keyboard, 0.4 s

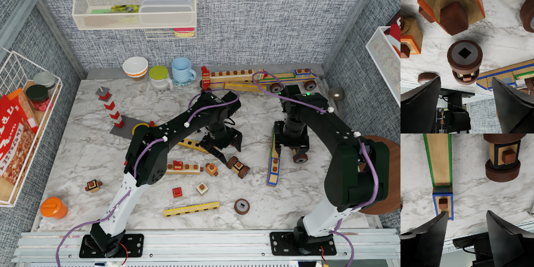R 293 764 399, 14 99 6, 98 -13 -15, 54. L 93 787 406, 22 97 -13, 70 -7 71, 69. Camera 859, -2 84 54, 100 2 0

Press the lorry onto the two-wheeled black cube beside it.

R> a16 s11 i5 e2 j3 x1
